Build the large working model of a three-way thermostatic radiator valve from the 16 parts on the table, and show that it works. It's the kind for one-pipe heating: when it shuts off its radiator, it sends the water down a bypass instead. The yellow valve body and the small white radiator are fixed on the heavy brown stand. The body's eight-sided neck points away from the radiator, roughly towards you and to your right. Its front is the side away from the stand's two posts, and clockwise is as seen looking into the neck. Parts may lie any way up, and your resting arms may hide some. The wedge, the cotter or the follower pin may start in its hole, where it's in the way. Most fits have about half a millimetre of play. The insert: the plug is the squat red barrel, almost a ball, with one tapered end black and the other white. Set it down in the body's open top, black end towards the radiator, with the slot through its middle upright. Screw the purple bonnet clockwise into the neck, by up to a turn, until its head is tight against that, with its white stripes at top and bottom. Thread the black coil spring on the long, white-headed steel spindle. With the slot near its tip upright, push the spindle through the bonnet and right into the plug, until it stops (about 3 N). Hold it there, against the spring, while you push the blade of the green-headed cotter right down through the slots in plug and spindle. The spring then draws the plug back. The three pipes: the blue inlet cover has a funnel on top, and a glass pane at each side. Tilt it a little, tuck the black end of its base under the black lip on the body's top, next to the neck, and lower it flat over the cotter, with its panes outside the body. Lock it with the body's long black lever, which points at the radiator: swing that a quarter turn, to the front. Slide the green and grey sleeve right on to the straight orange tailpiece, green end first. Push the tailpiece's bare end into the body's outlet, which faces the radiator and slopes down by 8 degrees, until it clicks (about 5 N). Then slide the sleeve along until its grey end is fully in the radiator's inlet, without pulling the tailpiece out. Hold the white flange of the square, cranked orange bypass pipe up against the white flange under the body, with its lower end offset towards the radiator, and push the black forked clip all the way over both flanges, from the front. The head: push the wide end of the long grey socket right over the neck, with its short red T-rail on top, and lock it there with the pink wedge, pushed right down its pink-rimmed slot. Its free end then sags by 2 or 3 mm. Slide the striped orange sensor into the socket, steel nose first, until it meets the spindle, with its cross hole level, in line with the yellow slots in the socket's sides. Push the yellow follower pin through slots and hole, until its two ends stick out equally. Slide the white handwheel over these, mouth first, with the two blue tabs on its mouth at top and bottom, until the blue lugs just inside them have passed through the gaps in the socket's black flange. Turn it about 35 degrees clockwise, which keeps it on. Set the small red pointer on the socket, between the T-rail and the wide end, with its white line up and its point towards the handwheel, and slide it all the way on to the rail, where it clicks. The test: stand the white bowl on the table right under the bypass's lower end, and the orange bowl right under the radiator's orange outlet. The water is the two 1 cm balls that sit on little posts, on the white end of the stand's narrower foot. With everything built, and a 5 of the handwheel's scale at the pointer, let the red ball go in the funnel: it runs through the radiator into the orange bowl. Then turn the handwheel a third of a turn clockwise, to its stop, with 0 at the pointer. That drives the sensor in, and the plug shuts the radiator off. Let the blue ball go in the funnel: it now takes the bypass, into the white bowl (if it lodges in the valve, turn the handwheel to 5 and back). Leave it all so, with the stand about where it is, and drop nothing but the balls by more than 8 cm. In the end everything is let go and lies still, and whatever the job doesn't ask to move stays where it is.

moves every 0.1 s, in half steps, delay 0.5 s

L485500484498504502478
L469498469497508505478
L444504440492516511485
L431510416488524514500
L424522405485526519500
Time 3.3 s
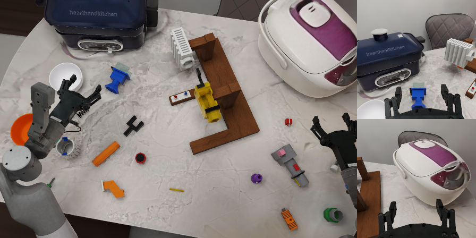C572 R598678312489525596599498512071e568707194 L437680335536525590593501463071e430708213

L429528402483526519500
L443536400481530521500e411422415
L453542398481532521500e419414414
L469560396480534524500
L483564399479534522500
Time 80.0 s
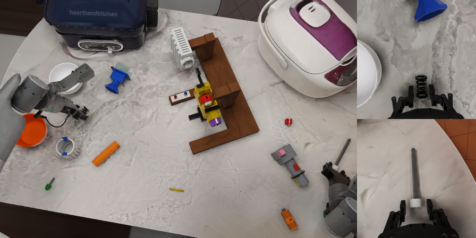C572 R626732287539574555581501442037e627637191 L416732332516597519575501433028e384656245

R500510500498500500472 L500508500500500500478e498492500
R500506498498500500472 L500506498500500498478e498490500
R498502498500500500478 L498502498500500500481
R499502496500500500478 L496500499500498500481
R497504496500500500478 L496502499500500500481
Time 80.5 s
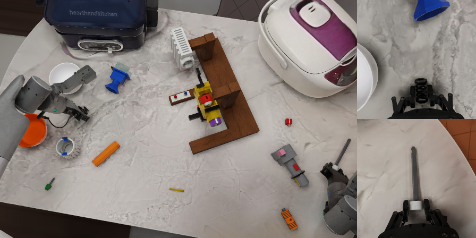C572 R626735288539574554581501442028e628634196 L417735332515597519575501433022e385657245

R498502498 L498502498
R498502498 L498502498
hold
hold
hold
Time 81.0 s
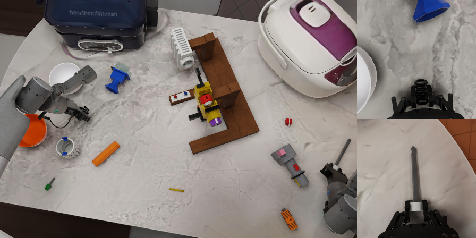C572 R626735288539574554581500442022e628634197 L417735332516597519575500433019e385656246

hold
R498484498 L501478496
R498468498 L505458493500498498490
R480446499504496513490 L539436477499492484490
R460430503508492525490 L570428456497484470490
R437420496515490540490 L569442448495486472490
R418418493516484546490 L561456451496488476490
R412426484514482550490 L560464458496488476490
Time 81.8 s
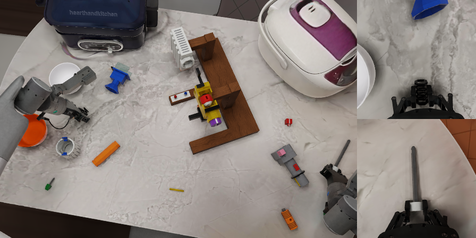C572 R626734286538576552581499442022e626637190 L417732330516597518575500434019e383655244

R408430485513480553490 L556468460496488476490
R408434483513480555490 L559470462496488476490e485472470
R408438481513480555490e466530465 L559470464496488474490e485464472
R409446478511480555490e471528474 L565468463495486472490
R410448482513480555490 L575464461495484470490
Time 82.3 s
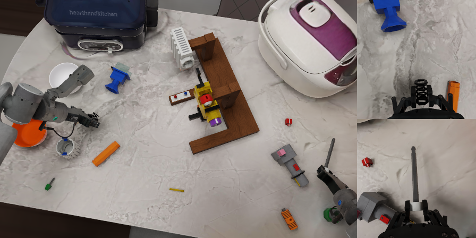C572 R608719283506580560584528454022e618651167 L433719320536592518580480444019e380652236

R410454480511480553490 L590462457494482464490
R407460479509480555490 L600460457494480461490
R403464479509478555490 L607466458491478459490
R405468479511478555490e513506518 L609466462491478457490
R403472479511478555490e519506529 L614468465491478455490
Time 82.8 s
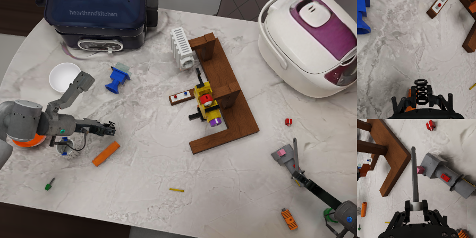C572 R581704277454563562565572475022e610657156 L450711311556581520579457456019e377646229

R403480477507478556490 L617468471491478455490
R426486484507484543490 L624470476490480453490
R448492490507488529490e514516534 L627470481492480451490
R476496500504494513490e523490529 L628474489490478451490
R494504501 L627476493490478451490e568662509
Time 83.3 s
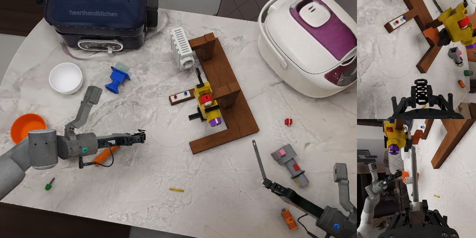C572 R553693270416520551519598494022e609662159 L479700302578554531561424477019e376645226

R503502506 L628476501490478451490e595672499
R505500505 L624480512490476449490
R505500505e518478511 L596488515492482463490
R503500506e520474513 L569494513494490475490
R500504498 L532496511498494486490
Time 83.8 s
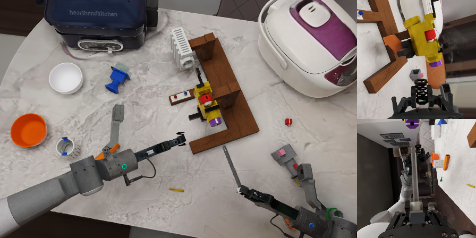C572 R541691266409497542496600498022e613664165 L509693299586522546528404492019e385667230

L513496504
L501496504
L500494502
L500494502
L500496502
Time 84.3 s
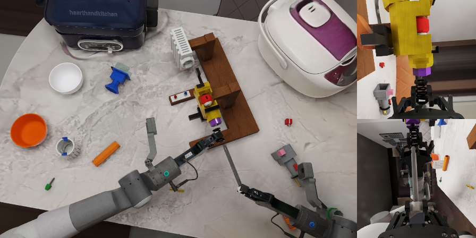C572 R541691267409498542497600498022e615662167 L529691302582501557502400500019e403693230

L500496502
hold
hold
hold
L501498496
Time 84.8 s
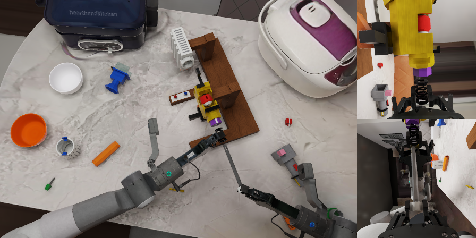C572 R541691267410498543497600499022e615661167 L530691302582501557500400501019e405694230

L505498491500502500490
L506498489
L506500487500504500490
L504500489
L501502494
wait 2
L499504494500502502490
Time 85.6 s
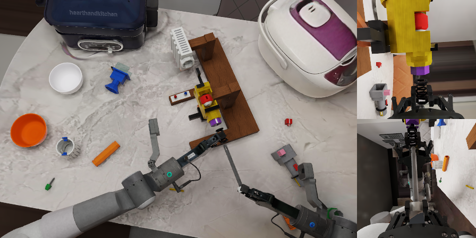C572 R541691267410498543497600499022e615661167 L530690301582500557500400500019e405694230

L501504492
L499504494
L499504496
hold
hold
hold
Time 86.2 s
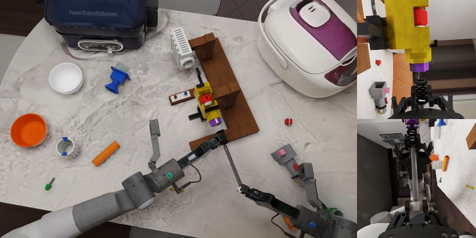C572 R541691267410498543497600499022e615661167 L531690300583500556500400500019e405694229

L500500500
hold
L501498496
L503500493
L505502491
L505500491
L505500491
L505500491
L503500493
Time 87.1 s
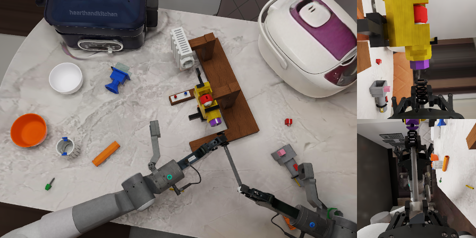C572 R541691267410498543497600499022e615661167 L531690299583500556500400499019e404694229

L503500495
hold
hold
hold
R498500511 L501498504
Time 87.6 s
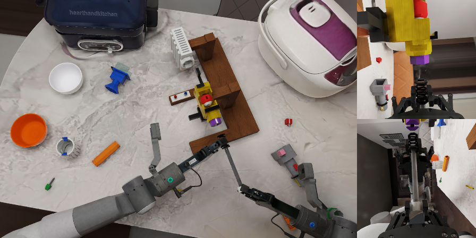C572 R541691267410498543497600499022e615661167 L531691297583500555501400499019e404694229

R495502519 L498498511
R491502522 L496500513
R491500522 L496498513
R491500522500500500490 L500498510
R494500523 L501498506
R494500523e508506525 L503498504
R492500526e508506525 L502498502
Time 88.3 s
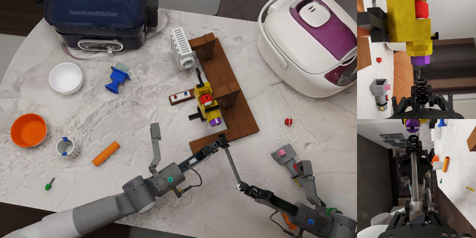C572 R540691270410497543496600498022e616662170 L531691299583501556501400500019e404694229

R497500519 L505498495
R499500516500502500490 L509496490
R499500518 L511496490
R499500520 L511496490
R500500524 L511496490
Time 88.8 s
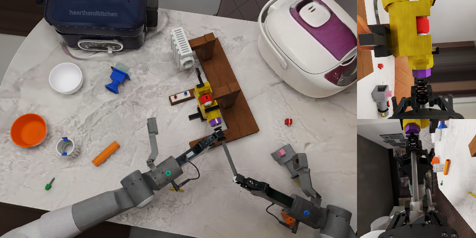C572 R538691274409497542496600498022e617664174 L529691304582501558501400500019e404694230

R505500528 L509496492
R505498532502506500490 L509496492
R507498529504506499490 L509496492
R510498525504506499490 L509496490
R511498518502506500490 L508496489
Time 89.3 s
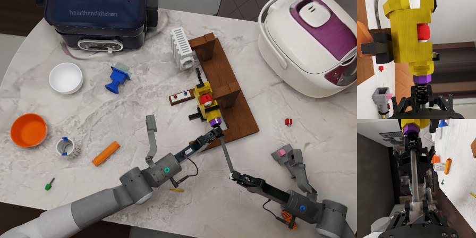C572 R536691276408497540495600496022e617666177 L528691305582501558501400500020e404693230

R511498518502506500490 L508496487
R511498518502506500490 L510496486
R511498518502506500490 L510496486
R511498516502506500490 L510496486
R511498516502508500490 L510496486
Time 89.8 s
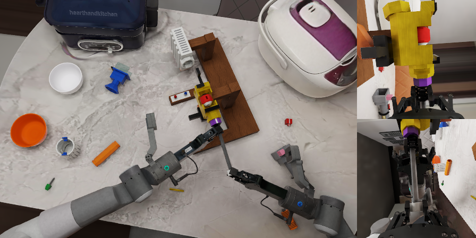C572 R535691278408497540495600497022e617668179 L528691306582501558501400500020e404693231

R511498516502508500490 L510496486
R511498516502506500490 L510496486
R511498516504506497490 L510496486
R511498516504506497490 L510496486
R511498516502506500490 L510496486
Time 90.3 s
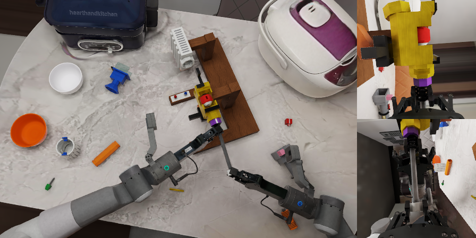C572 R535691278408497540495600496022e617668179 L528691306582501558501400500020e404693231

R511498516502506500490 L510496486
R511498520502500500490 L510496486500512498490
R514498522502496500490 L510494484500522498490
R512498524502494498490 L509496482500528500490
R512496524502494498490 L509496482500528500490
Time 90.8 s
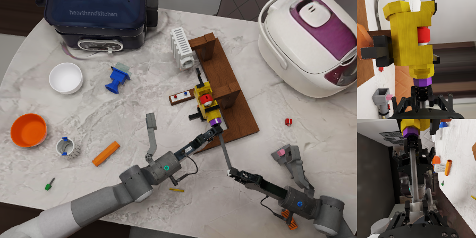C572 R535691278408497540495600496022e617668179 L528691306582501558501400500020e404693231

R512496524e510492525 L511494482502528498490
R510498525504506499490e513484516 L511494482502528498490
R512498522504508497490 L511494480500528500490
R512498522504508497490 L511494478500528500490e507500515
R512498522504508499490 L511494478500528498490e512504512
R509498517502506500490 L508494487499526496490
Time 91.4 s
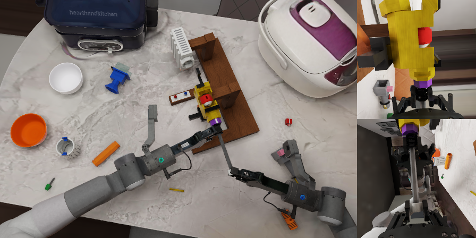C572 R535691278405497531495600495022e618670184 L528691306591501542501400500020e402690235

R508498513e508486509 L504496489500526498490
R508498513e510484509 L506496487500526500490
R508500513 L506496489500516500490
R508500513 L507496491500508498490e508508501
R508500511 L506496487e507508495
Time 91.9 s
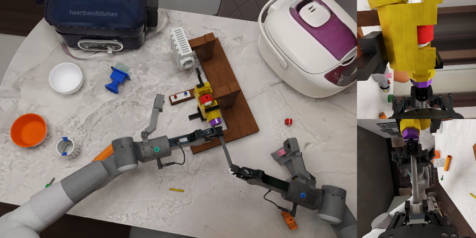C572 R536691280405497533495600496022e619668186 L529691304597501524501400500020e402688239

R508500511 L504498487
R506500509 L504498487
R506500509 L504498487
R506500511 L504498487
R506500511 L504498487
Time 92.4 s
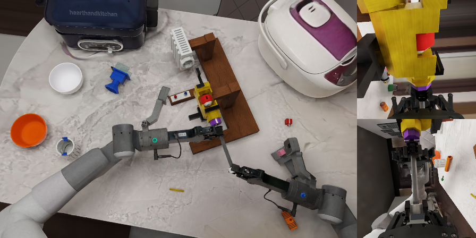C572 R536691280406497533495600496022e620666187 L529691304599501512501400500020e404687244

R508500509 L504498487
R508500509 L504498487
R506502509 L504498487
R506502511 L504498489
R508500511 L504498489
R508502513502500502490 L506498489
R509504515503496504490 L507500491500504502490
R505502517 L507500491
R501498520e503498518 L506496489
R501498518e507492517 L508496487
R503498520 L508496485e511514492
R503500520 L508496485e511514490
R502500522 L506494489
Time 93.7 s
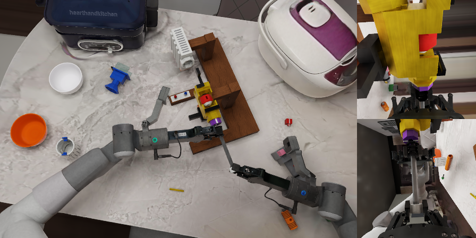C572 R536692281405495531494600496022e619668188 L529691304599502512502400500020e404688243

R504500522504506499490 L505496493
R508500521504506497490e503496508 L503496495
R510500523504508497490e505492507 L503496495
R510498523504508497490 L503496495
R510498523504508499490 L502496498
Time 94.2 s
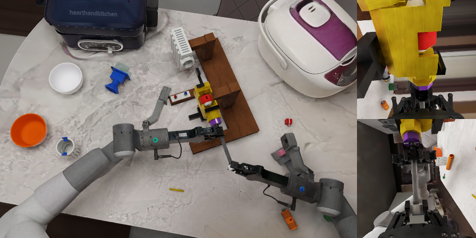C572 R535691282404495529493600495022e620668191 L529691303599502511502400500020e405689242

R510498523504508499490 L502496498
R510498523504508499490 L502496498
R510498523504508497490 L502496498
R510498523504508497490 L502496498
R510498523504508499490 L502496498
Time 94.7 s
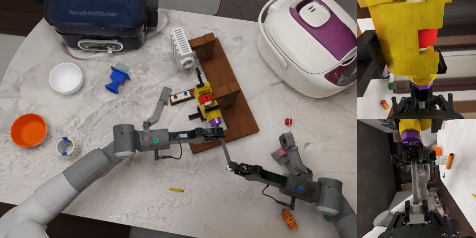C572 R534691282404495528493600495022e620668192 L530691303599502510502400500020e405689242

R510500523504508499490 L502496498
R510500523504508499490 L502496498
R512498522504508497490 L502496498
R512498522504508497490 L502496498
R511498518504502497490 L502494498
R512500514504498497490 L500492498
R510498513504496499490 L500494500
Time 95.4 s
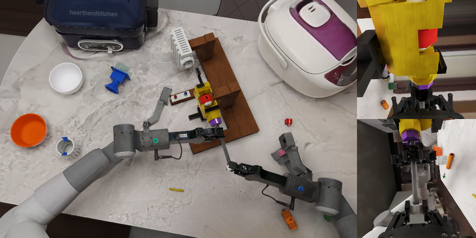C572 R534691282404495528493600495022e620668192 L530691303599502510502400500020e405689242

R510498509504494499490 L500494502
R507498505502494500490e508490523 L498494502
R506500501502492498490e510482525 L498496502e509512490
R504504499501494496490 Le509512490
R502504502
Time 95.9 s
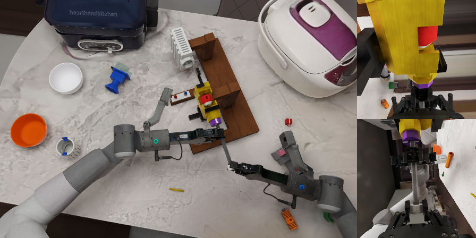C572 R535692282403496525494600496022e620668193 L530691302599502510502400500020e405689242

hold
hold
hold
hold
hold
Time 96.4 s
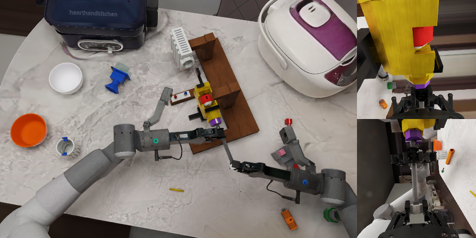C572 R536691282402495520495600498022e621667197 L530690302600501510501400500020e406691242

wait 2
R500504500 L498502500
R498502502
R497502507e506488513
R497500509e507486515
R497500509
R499500504 Le509510492
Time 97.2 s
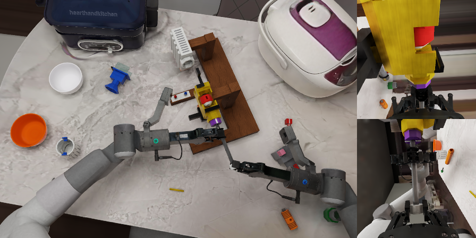C572 R536691282402496520495600497022e621667197 L530690302600502510502400500020e407691241

Le509510492
hold
hold
hold
R499500504 L500500500500500500514
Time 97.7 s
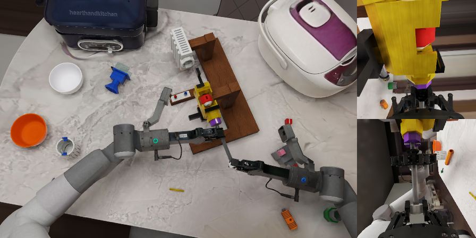C572 R536691284402496520495600497022e621666199 L530690302599502510502400499020e407691241

R499500506 L500500500500500500513
R497500509 L500500500500500500511
R497500509
R494500513e503494518 L480502499
R493500517e502494522 L461502496
R496500513 L469504499e487500480
